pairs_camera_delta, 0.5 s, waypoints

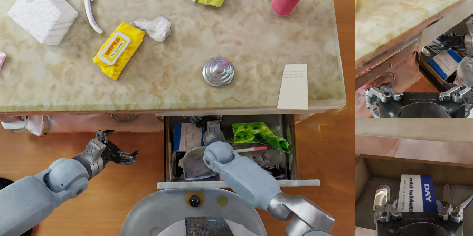R 105 -44 1366, -12 -58 81, 99 -16 3, 83. L -166 72 1099, 36 -27 89, 78 61 -14, 103. Camera 1426, 0 -21 -98

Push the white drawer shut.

R: position x=+3 y=-2 z=-50 rotation rx=+0.1 ry=+0.0 rz=+0.0 grip=+1 | L: position x=+0 y=+0 z=+0
